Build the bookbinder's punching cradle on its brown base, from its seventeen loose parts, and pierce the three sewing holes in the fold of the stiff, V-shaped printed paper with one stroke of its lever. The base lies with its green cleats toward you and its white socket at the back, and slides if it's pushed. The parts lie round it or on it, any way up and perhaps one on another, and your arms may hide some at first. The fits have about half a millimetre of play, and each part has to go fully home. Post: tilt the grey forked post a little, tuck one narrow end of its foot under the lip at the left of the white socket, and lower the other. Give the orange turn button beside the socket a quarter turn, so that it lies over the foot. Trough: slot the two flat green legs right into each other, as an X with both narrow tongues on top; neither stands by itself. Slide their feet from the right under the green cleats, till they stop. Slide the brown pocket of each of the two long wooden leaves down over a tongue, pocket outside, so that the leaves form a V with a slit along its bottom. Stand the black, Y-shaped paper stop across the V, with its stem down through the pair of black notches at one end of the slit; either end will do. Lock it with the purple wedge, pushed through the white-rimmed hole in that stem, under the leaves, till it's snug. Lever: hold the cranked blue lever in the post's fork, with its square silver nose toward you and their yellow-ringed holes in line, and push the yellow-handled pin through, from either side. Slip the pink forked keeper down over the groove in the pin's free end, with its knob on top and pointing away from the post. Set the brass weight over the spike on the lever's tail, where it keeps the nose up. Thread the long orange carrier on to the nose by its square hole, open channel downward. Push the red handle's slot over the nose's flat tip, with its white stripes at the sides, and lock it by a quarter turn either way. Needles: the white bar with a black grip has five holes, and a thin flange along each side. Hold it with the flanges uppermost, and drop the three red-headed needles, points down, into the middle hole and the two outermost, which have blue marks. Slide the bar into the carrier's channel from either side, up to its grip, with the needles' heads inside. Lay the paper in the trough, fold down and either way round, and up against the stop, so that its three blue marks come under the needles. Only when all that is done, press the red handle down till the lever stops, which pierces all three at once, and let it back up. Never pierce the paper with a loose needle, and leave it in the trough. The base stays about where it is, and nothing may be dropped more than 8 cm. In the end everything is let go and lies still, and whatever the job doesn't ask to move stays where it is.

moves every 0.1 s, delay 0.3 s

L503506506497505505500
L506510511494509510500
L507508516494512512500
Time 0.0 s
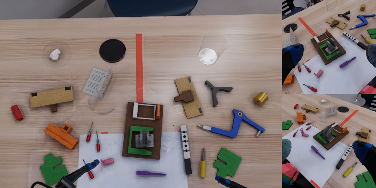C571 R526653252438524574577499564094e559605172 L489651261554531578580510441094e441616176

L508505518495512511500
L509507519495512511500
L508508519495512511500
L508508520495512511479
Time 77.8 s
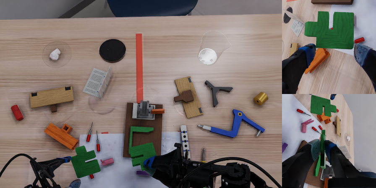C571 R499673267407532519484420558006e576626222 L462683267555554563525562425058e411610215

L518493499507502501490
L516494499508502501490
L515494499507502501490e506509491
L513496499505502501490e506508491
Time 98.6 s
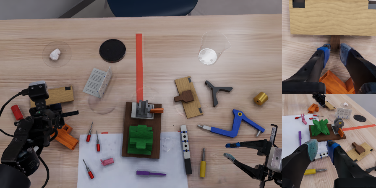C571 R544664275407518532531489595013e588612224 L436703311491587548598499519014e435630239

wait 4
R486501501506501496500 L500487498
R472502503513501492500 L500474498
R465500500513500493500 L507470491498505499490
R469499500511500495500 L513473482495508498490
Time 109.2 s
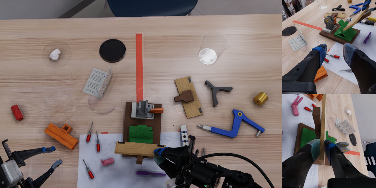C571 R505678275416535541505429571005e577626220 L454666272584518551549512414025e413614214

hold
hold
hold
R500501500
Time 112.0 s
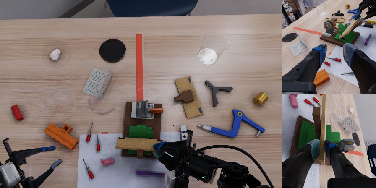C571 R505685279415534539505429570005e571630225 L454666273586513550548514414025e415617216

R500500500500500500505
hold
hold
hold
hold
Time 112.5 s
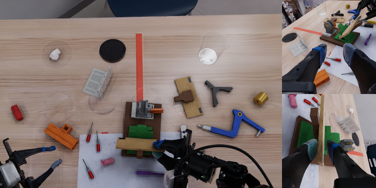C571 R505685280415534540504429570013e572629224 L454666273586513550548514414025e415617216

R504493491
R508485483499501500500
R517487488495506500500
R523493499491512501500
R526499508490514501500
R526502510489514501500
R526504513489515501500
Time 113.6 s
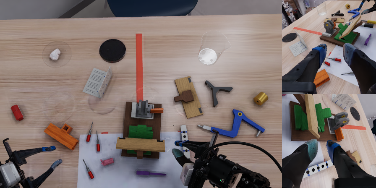C571 R519682281426542553526444579013e579624219 L454666273586513550548514414025e415617216

R519503512489515501522
R517504512489515501538
R514503512489514502527
R512502513490515502519
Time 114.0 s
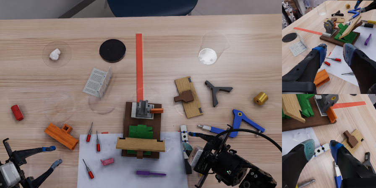C571 R528685287440552561546460579034e579623217 L454666273586513550548514414025e415617216

R509501514490515502506e491508499
R507500515490515502500
R507500515490515503500
R505502514490515503500
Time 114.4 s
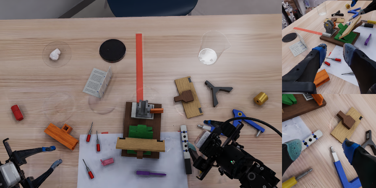C571 R534687291452560563561471574063e578624217 L454666273586513550548514414025e415617216

R505500517491515502500
R504501517491516501500
R504502517490516501500
R502502515490516502500
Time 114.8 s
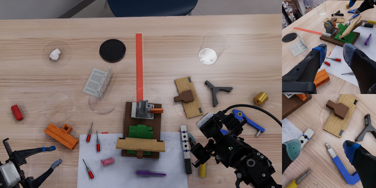C571 R537688296465571561578485561064e574628219 L454666273586513550548514414025e415617216

R502502516490516502500
R500502516490516502500
R498502515490515502500
R498500510494509502500
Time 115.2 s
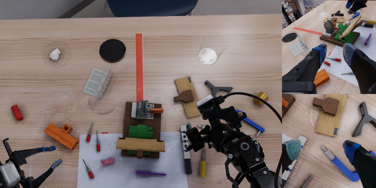C571 R538690301476579557588493547064e569632223 L454666273586513550548514414025e415617216

R499502508497505501500
R501505506498504500500
R499505506498503500500
R499505506498503500500
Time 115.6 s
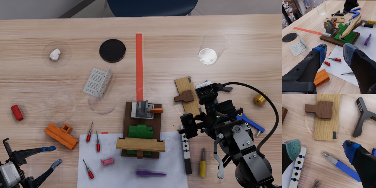C571 R537691305483584551594499533064e563634229 L454666273586513550548514414025e415617216

R499505506498503500500
R499505505
R500503503
hold
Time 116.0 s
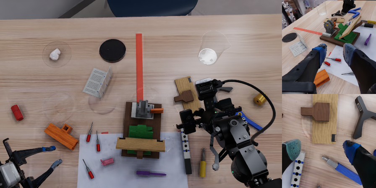C571 R537693308485586549596500528064e561635232 L454666273586513550548514414025e415617216

hold
R499499501
R499499501
hold
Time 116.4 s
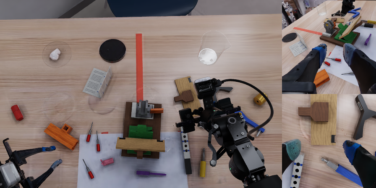C571 R537694308486586548596500527064e559635234 L454666273586513550548514414025e415617216

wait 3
R498506505
R497512509501501500500
R498514509
R500509504
R500507503
R499507504
R499509503
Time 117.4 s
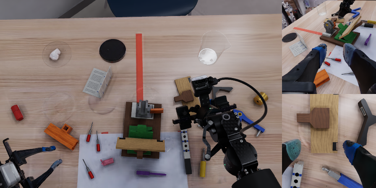C571 R536698311486586549597500526064e557635236 L454666273586513550548514414025e415617216

R500508503
R500505502
R499505502
R500506503
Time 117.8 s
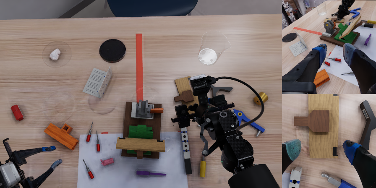C571 R536701313487586550597500526064e555635239 L454666273586513550548514414025e415617216

R500506501
R501503500
R500501500
R500500500500500501474
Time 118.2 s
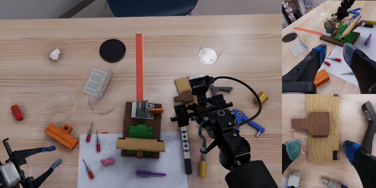C571 R535703314487586549597500526064e554634240 L454666273586513550548514414025e415617216

R500500500500500501474
R501500500500500500485
R501500500500500500490
R501500500500500500490
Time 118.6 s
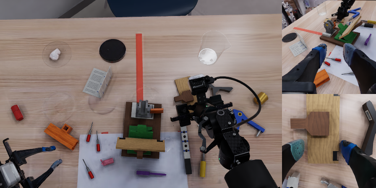C571 R535703314486586549596500526049e553634240 L454666273586513550548514414025e415617216

R501500500500500500490
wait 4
R500488499 L505491489501499498500
R501475498499501501490 L509482478502497496500
R486466489499499507490 L513477463501496495500
R473465479497496513490 L514476456500496495500
R467473475496494514490 L514484467499499496500
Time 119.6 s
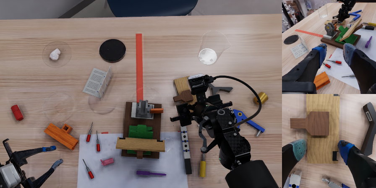C571 R535698313485586548596501527049e555635239 L456662271585507553551516416025e414614214

R472478478497494512490 L513493482498500498500
R473482478497495512490 L512494494
R484490486498497507490 L507495498
R484491486498497507490 L502498498
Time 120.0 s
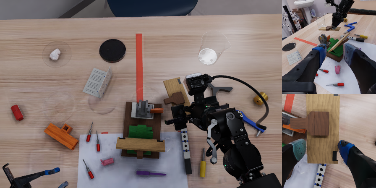C571 R524687305468584543593519532049e558635233 L461655260583502556555514418025e411607208

R478488481496496510490
R472486477496495512490
R472486478496495513490
R471486477496495513490
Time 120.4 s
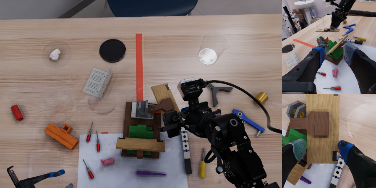C571 R517683300457582539589530535049e559636230 L463654259583502556555514418025e410606208

R471487478496496512490
R470487477496495512490
R470487476496495513490
R472487477496495513490
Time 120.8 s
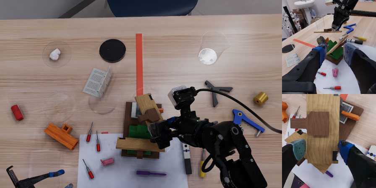C571 R507678292442575531580546538049e558637226 L463654259583502556555514418025e410606208

R471488477496495513490
R470488477496495513490e486504488
R471488478496495512490e486504488
R471489477496495513490
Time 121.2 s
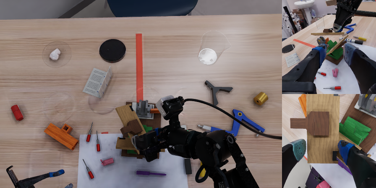C571 R495672282426564523567563540049e555638221 L463654259583502556556514418025e410606208

R471491477496495513490
R472493477495496512490
R484497486497498507490
R487498488498498506490
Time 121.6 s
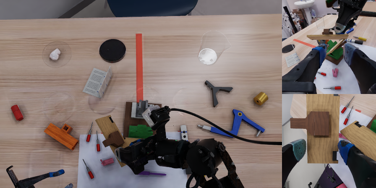C571 R484668274415551514552575541049e551639218 L463654259583502556556514418025e410606208

R485498488497498507490
R484498486497497507490
R487499489497498505490
R490499491498498504490
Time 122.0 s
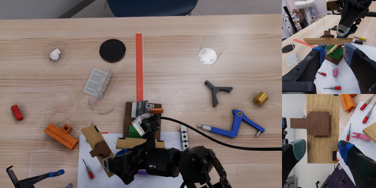C571 R479667269411544510544580540049e549639216 L463654259583502556556514418025e410606208

R491499493498499504490e503500501
R495499492498499504490e506499500
R499500491498498503490
R504499495
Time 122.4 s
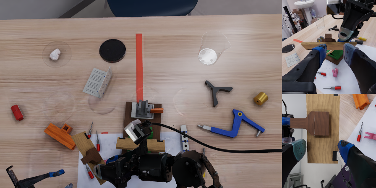C571 R474666266408538507537584539049e547640215 L463654259583502556556514418025e410606208

R507498497
R507499498
R503498499
R501499498
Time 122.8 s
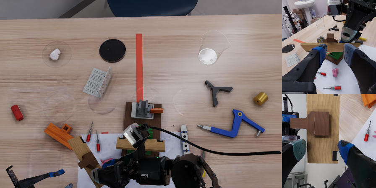C571 R473665264406534505533587538049e549639215 L463654259583502556556514418025e410606208

R500499498
R501500498
R501500498
hold
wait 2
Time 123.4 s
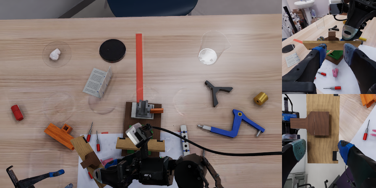C571 R475665264406534505533587537049e550639215 L463654259583502556556514418025e410606208

L507500505499500499500
L511500509
L513498510499500498500
L509498506
L508498505
L508499504
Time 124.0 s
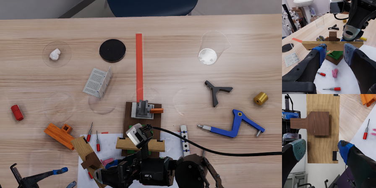C571 R475665264406534505533587537049e550639215 L466655262583503556556513418025e411607208

L509499505
L508499504
L506499502
L506499502
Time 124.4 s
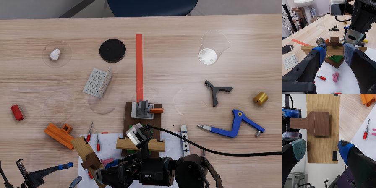C571 R475665264406534505533587537049e550639215 L468654263582503557556513418025e411608208

L507500503
L507499502
L505499500
L503500499
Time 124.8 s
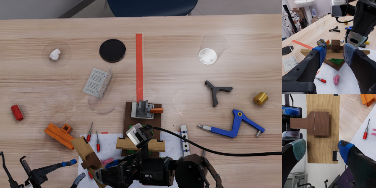C571 R475665264406534505533587537049e550639215 L469654265582503557556513418025e412609208

L502501499500501499481
L502501499500501500481
L501500500500500500491
L500500500500500500493
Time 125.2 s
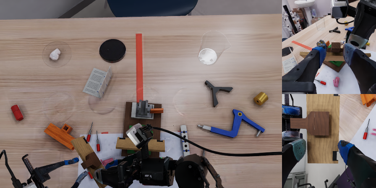C571 R475665264406534505533587537049e550639215 L471654265582502557556513418021e412610208

L500501500499500500493
L500500500500500500494
hold
hold
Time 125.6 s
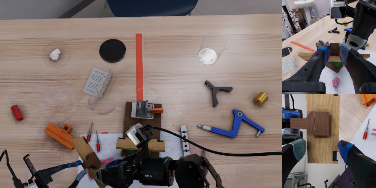C571 R475665264406534505533587537049e550639215 L471654265582502557556512418014e412610208

hold
hold
R499500500500500500514
R499500500500500500513
R500500500500500500509
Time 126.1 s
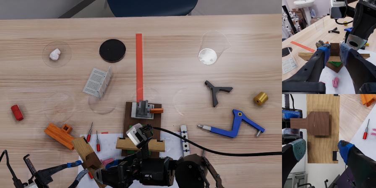C571 R475665264406534505533587537049e550639215 L471654265582502557556512418014e412610208

hold
hold
hold
R511495500
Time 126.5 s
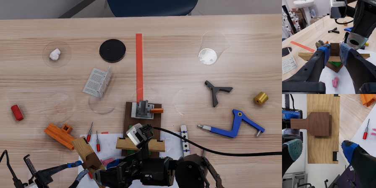C571 R475665264406534505533587537060e551639215 L471654265582502556556512418014e412610208

R523491499501500499500
R534494502508500498500 L505500508494496503490
R537496504513499498500 L510500516488491506490
R524499503509500499500 L509496510492494504490
R523501505511500498500 L510496508492495504490
R529502505516499498500 L511500513487492506490
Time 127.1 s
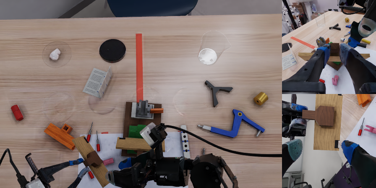C571 R486662264406534506533582546060e557637213 L473655269578511562561508421014e412609209

R538504507519500497500 L516497517486491506490
R538503507519500497500 L517496519487490506490
R537504506518499497500 L517495521488489505490
R538505506517500497500e562455526 L519494521488490504490
